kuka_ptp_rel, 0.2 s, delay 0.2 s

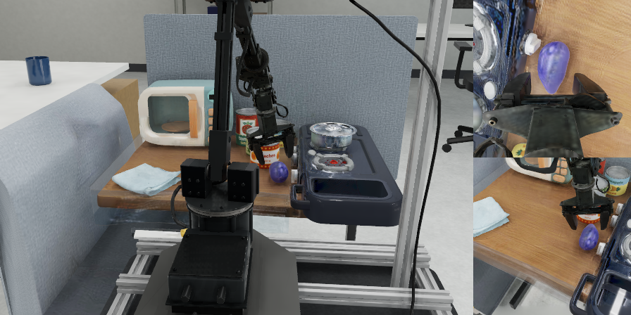R joints -9 15 25 -13 44 -17, 317 -75 56, 8 -19 -98, -28 94 -20, 49. Camera -598 -76 398, 93 8 -36, 9 -100 0

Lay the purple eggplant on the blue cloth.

PTP_REL {A1 -0.20, A2 1.34, A3 0.42, A4 -0.66, A5 -1.97, A6 0.31}
GRIP(8.4)
